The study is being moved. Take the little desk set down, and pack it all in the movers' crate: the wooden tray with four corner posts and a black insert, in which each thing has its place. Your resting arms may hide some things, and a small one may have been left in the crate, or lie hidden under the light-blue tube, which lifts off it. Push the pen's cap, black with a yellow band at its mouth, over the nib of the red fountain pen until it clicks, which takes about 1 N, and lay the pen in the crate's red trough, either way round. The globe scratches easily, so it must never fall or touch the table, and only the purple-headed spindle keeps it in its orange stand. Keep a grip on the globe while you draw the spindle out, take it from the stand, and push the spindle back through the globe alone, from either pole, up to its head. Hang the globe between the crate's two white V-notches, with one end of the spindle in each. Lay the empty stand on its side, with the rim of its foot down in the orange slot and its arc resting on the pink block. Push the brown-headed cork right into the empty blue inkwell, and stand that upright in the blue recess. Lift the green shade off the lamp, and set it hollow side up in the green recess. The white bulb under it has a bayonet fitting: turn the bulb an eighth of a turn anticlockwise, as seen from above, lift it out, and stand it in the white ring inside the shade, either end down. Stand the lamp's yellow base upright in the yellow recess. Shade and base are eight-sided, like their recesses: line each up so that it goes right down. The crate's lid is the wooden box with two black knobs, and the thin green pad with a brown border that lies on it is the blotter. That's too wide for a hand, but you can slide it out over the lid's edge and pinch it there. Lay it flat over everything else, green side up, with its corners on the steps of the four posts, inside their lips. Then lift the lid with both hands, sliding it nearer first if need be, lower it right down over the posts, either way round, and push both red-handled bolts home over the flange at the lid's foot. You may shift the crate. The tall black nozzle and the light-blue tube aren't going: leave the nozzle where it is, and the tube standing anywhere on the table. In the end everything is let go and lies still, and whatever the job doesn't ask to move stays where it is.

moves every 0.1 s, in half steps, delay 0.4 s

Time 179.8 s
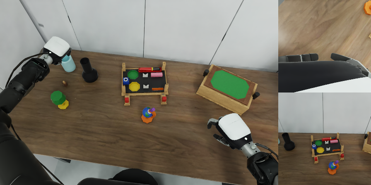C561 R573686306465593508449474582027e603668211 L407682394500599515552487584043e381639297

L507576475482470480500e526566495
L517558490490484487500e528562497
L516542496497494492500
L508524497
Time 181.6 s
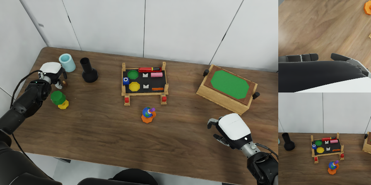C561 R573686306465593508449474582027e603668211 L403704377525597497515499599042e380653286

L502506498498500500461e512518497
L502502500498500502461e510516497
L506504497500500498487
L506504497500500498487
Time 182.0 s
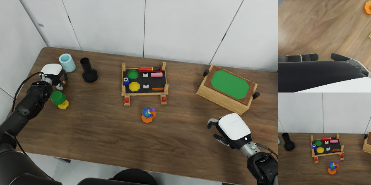C561 R573686306465593508449474582027e603668211 L404707377526596497514500599042e382657285

L502502498498500498487
hold
hold
hold
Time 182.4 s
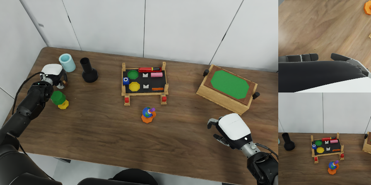C561 R573686306465593508449474582027e603668211 L404707377525597497514499599018e383659285

hold
R483494510507500507510 L504476500
R466486518514500513510 L508452499500502496490
R443476529520498520507e483522514 L540436494504514481490
R430470536525496525500e480526520 L565428489506522467490e494506483
R424466541525494527500 L584436480507526457490e504522479
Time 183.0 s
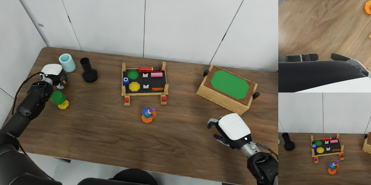C561 R572685307464593509449473581029e602669211 L404707376526596495513501599018e383658285

R422464543525496527500 L594448473504524449490
R420460543527496527500 L599458467500522448490
R418458541529494527500e461538543 L597456467500518448490
R418458541527492525500e469530546 L595452469496514444490
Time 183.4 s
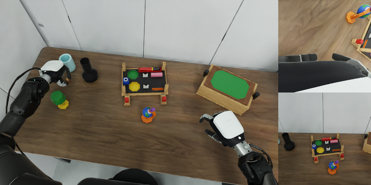C561 R562681311452586520452456576032e599673213 L413695374541591493524497597018e382658284

R418460540525492523500 L599454467493512440490
R420458539527492521500 L599454465489510441490
R418456538529490521500e456528557 L600454462483510438490
R415456536528490519500e465520560 L598454463477510436490
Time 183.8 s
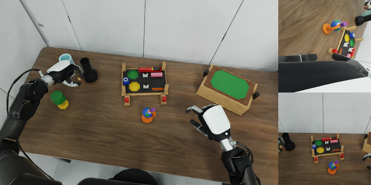C561 R547674319437571533460435564032e590682220 L433686368571569484534487593018e384663281

R415458534526490517500 L599454465475510436490
R415456534526490517500 L598454463471510437490
R417454534528490515500 L600452460465512438490
R419454531525490511500e472504574 L596454461461516442490
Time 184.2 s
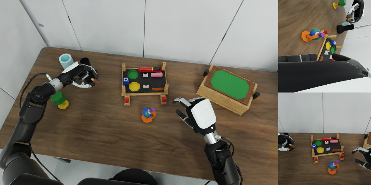C561 R530665327426553541468418547032e580688230 L455675360593524471534481592018e394673279

R423458529525490509500e483496576 L594454461461518444490
R430462524523490505500 L583458466464516452490e550524500
R440468523519492506500 L575462469467516459490e536516500
R444476522515494506500 L558480477473514473490
